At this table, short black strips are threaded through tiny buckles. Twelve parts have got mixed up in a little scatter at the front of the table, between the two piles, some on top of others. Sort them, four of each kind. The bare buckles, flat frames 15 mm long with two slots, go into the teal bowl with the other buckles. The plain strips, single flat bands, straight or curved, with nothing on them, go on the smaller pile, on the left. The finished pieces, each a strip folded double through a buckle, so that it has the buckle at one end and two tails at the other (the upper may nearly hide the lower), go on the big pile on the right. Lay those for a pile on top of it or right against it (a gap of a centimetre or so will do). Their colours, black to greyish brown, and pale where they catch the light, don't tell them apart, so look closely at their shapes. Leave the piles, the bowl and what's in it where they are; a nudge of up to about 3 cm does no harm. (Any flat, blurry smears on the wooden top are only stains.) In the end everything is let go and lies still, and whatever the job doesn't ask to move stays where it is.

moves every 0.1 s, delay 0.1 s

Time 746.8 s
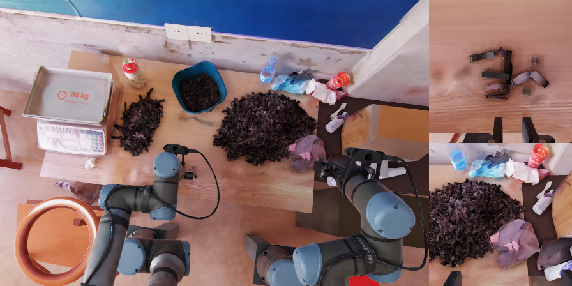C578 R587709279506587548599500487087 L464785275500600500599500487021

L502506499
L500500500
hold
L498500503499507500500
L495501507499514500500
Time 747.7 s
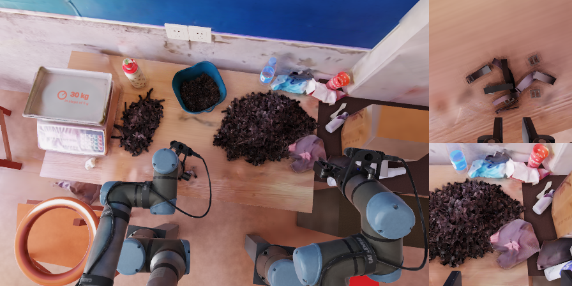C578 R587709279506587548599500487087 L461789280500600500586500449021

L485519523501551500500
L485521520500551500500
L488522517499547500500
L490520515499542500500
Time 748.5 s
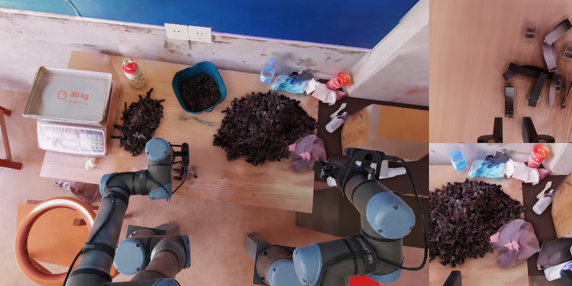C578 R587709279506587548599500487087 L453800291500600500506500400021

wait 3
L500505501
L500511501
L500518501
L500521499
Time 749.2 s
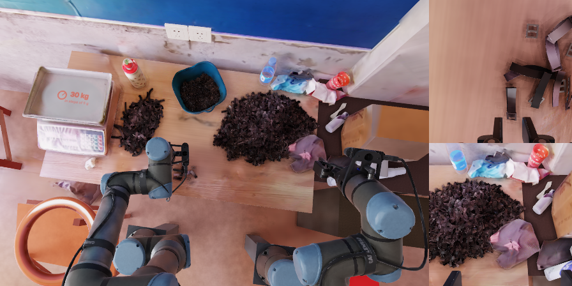C578 R587709279506587548599500487087 L453803292500600500506500400021

L500520499
L500518499
L500513500
L500509499
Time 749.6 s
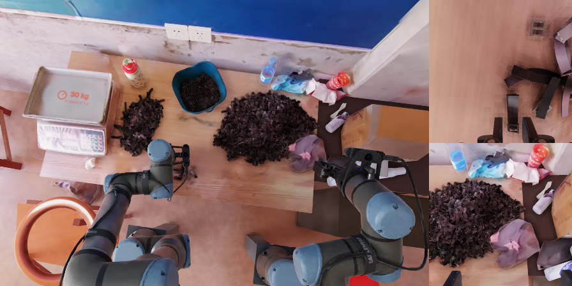C578 R587709279506587548599500487087 L453809292500600500506500400021

L500504499
L501502499
L501501500500500500479
L501501500500500500479
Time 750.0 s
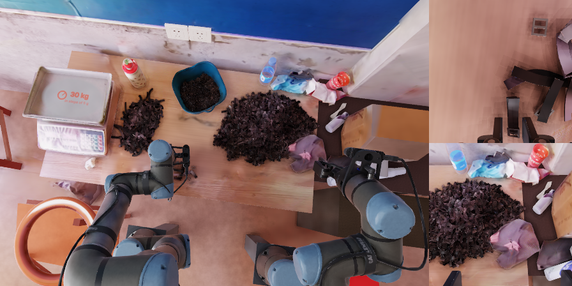C578 R587709279506587548599500487087 L453811292500600500506500400021

L500500500500500500479
L500500500500500500490
L500496499500500500490
L500493500500500500490
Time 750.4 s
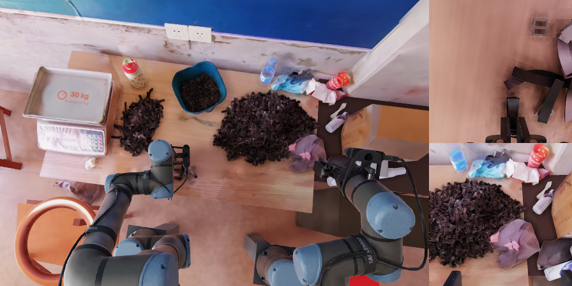C578 R587709279506587548599500487087 L453811292500600500506500400010

L500483500
L500476501
L500468501
L500468501
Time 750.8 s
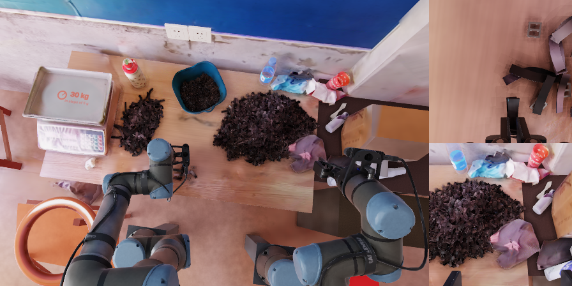C578 R587709279506587548599500487087 L453805292500600500506500400010

L500473501
L500479500
L500489500
L500495500
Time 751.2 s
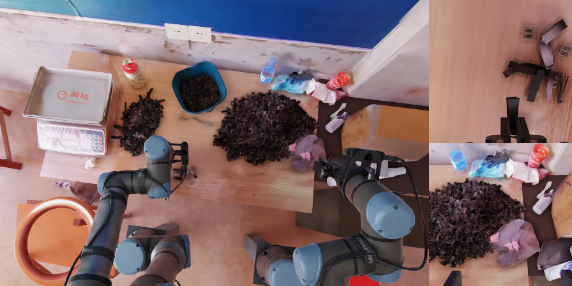C578 R587709279506587548599500487087 L453796292500600500506500400010

hold
hold
L509497504500496500490
L519493507500492500490
L542488515500482500490
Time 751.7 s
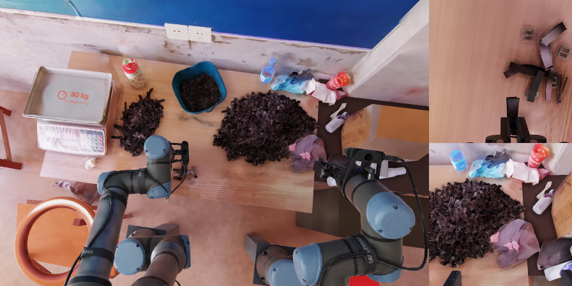C578 R587709279506587548599500487087 L454795292500600500508500400010

L557487520500475500490
L569488525500470500490
L569491525500470500490
L569493525500470500490
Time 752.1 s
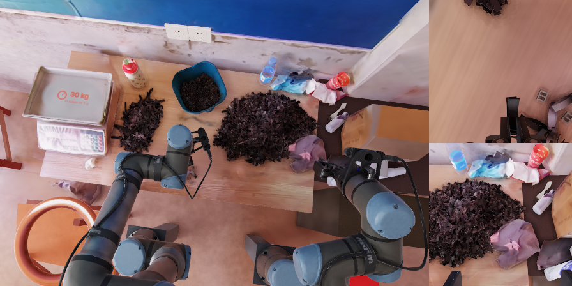C578 R587709279506587548599500487087 L474790300500600500538500407010

L569495525500470500490
L570498525500470500490
L570500525500470500490
L570504525500469500490
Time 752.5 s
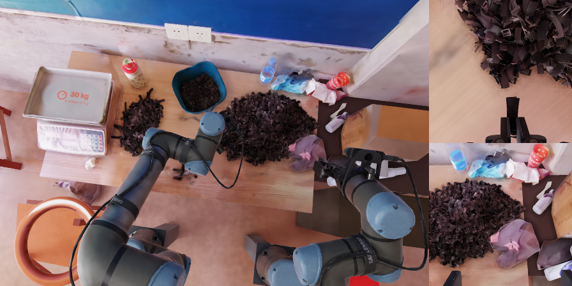C578 R587709279506587548599500487087 L499789309500600500569500428010

L570507525500469500490
L561511521499474500490
L551513518499478500490
L532512511500487500514
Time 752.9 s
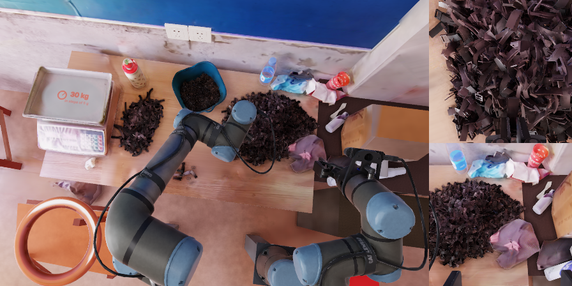C578 R587709279506587548599500487087 L523791318500600500590500457010

L521511507500494500510
L508506502500500500510
L504503502
hold
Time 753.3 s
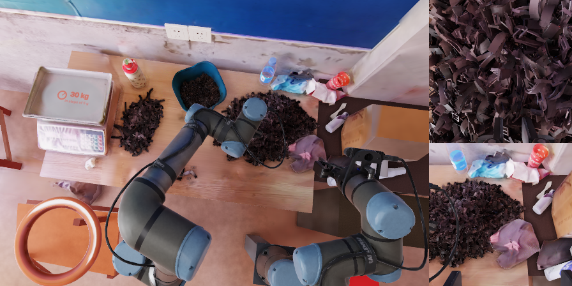C578 R587709279506587548599500487087 L530794320500600500593500464020

hold
hold
L494495495500495500500
L487490489500490500500
L468488473500478500500
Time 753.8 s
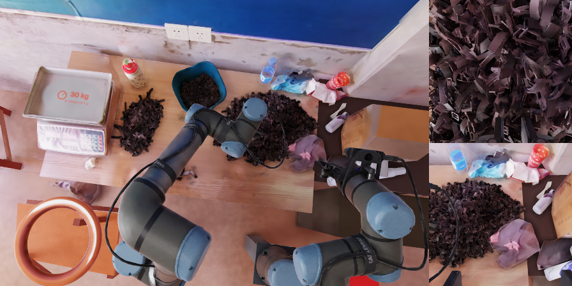C578 R587709279506587548599500487087 L529794319500600500594500467019

L455490463500471500500
L445495455500465500500
L446500456501465500500
L445506456501464500500
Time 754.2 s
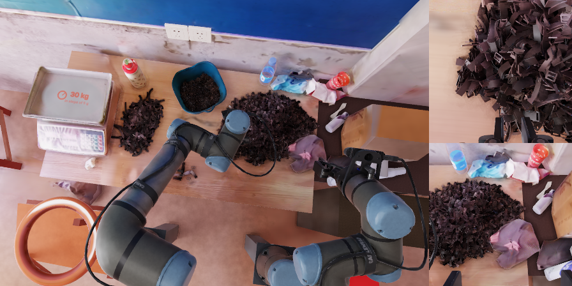C578 R587709279506587548599500487087 L514791306500600499600500502019

L446509456501464500500
L446512456500465500500
L447514456500465500500
L452516460500468499500
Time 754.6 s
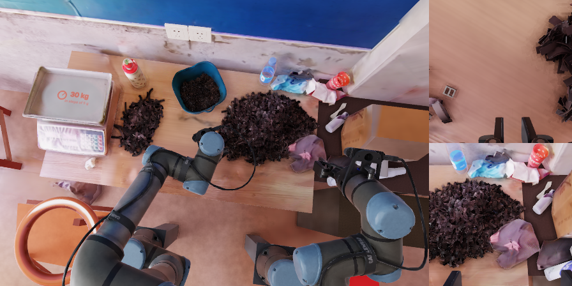C578 R587709279506587548599500487087 L494795290500600500589501545019

L457516465500471499500
L471513476500482500500
L480509484500490500500
L492504494
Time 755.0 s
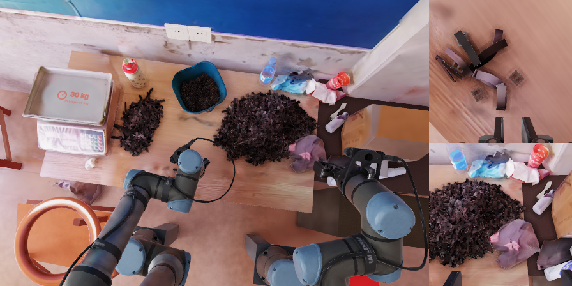C578 R587709279506587548599500487087 L481800278500600500571500570019

L495502497
hold
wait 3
L500506501
L500511501
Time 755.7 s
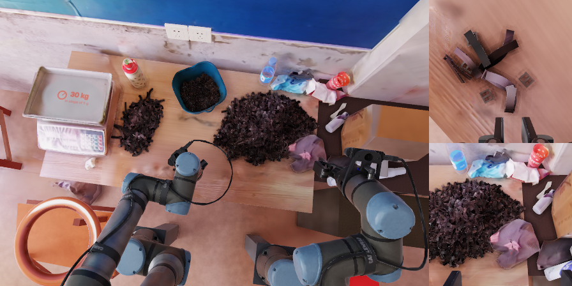C578 R587709279506587548599500487087 L479801277500600500570500571019

L499519501
L499522500
L499522500
L500519500
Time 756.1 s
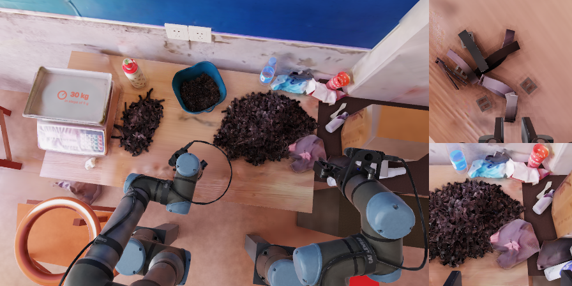C578 R587709279506587548599500487087 L479807278500600500570500571019

L500513500
L500509500
L500504500
hold
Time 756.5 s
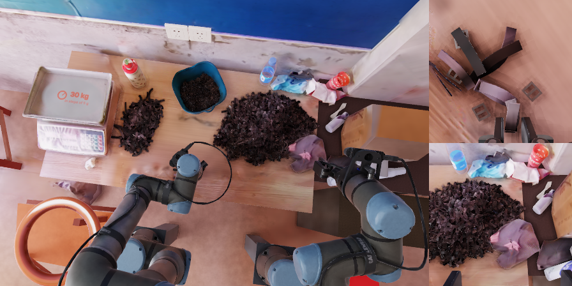C578 R587709279506587548599500487087 L479811278500600500570500571019

L500500499500500500480
L500500499500500500480
L500500500500500500481
L500500500500500500490
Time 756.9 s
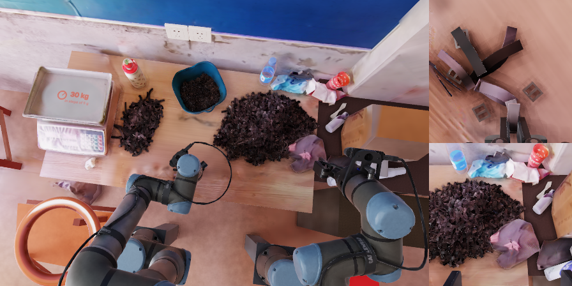C578 R587709279506587548599500487087 L479812278500600500570500571010

L500496500500500500490
L500492500500500500490
L500482500
L500475501
L500468501
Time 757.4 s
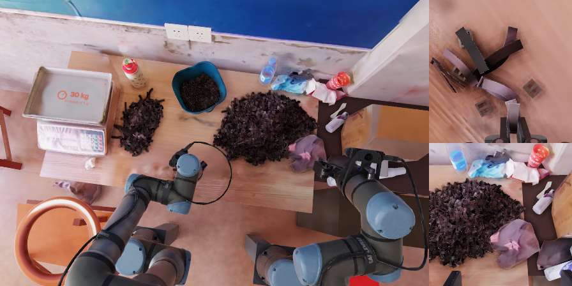C578 R587709279506587548599500487087 L479808277500600500570500571010

L500467501
L500471501
L500478501
L500489501
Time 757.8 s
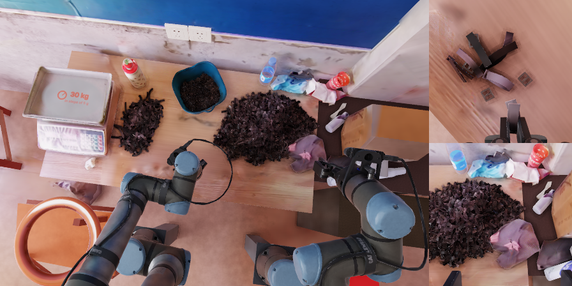C578 R587709279506587548599500487087 L479797277500600500570500571010

L500495501
hold
hold
L509495505500498500490
L517492510500496500490
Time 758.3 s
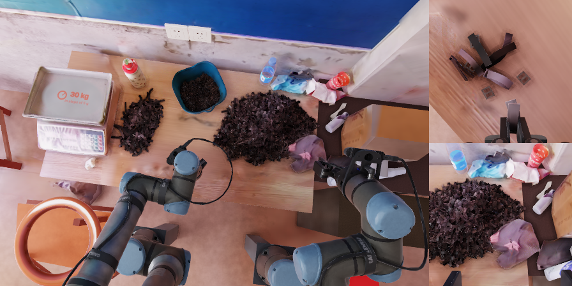C578 R587709279506587548599500487087 L479795278500600500570500571010

L538487522500490500490
L551486530500486500490
L563487536500483500490
L563491535500484500490
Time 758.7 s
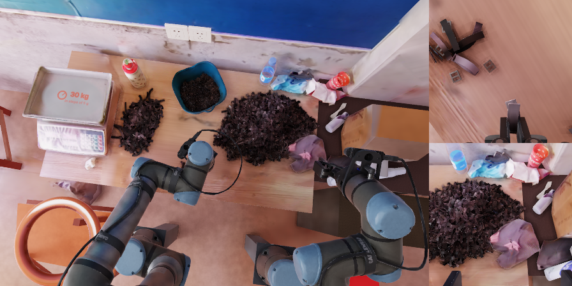C578 R587709279506587548599500487087 L492791286500600500560500580010

L564496536500484500490
L564498537500484500490
L564503536499484500490
L564505536499484500490
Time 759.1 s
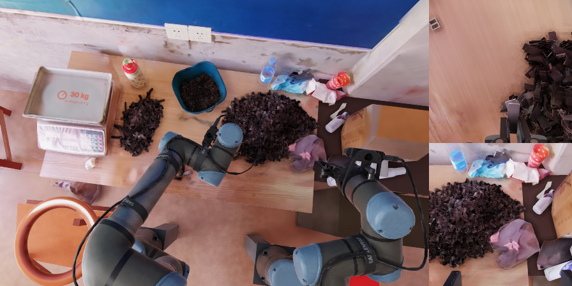C578 R587709279506587548599500487087 L515789300500600501543499590010

L555511531499486501490
L547514526500488501490
L529514515500493501514
L519512510500496500510
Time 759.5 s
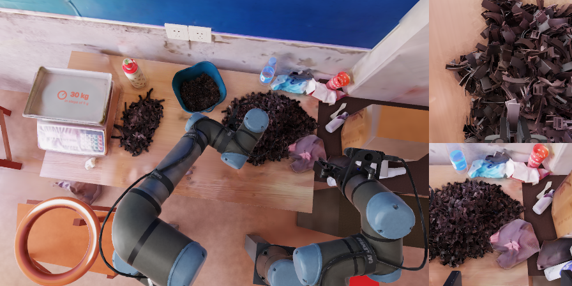C578 R587709279506587548599500487087 L534792311500600500527500596010

L507507504500499500510
L504504502
hold
hold
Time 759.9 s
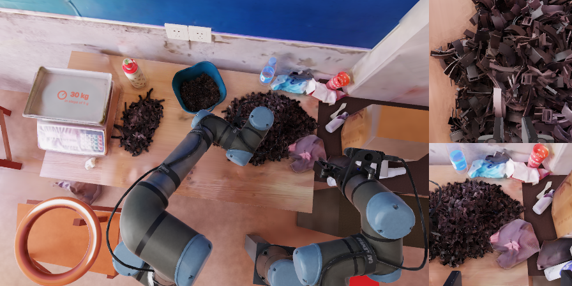C578 R587709279506587548599500487087 L537795313500600500525500597020

hold
L492495495500498500500
L483490492500496500500
L459488481500490500500
L442490474500486500500
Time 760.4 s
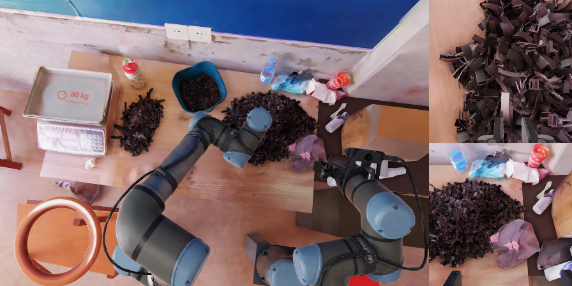C578 R587709279506587548599500487087 L533793311500600500522500598020

L430496467500483500500
L430500468500484500500
L430507468500484500500
L430509468500484500500
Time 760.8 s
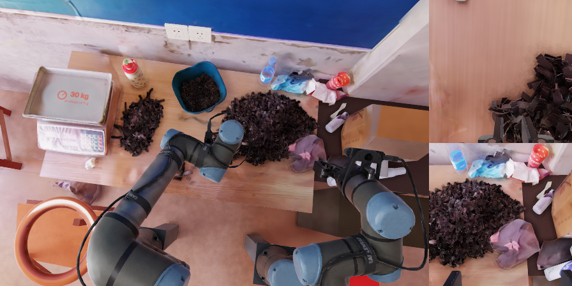C578 R587709279506587548599500487087 L510792299500600500503500600020

L431512468500484500500
L431514468500484500500
L438516472501485500500
L444516475501487500500
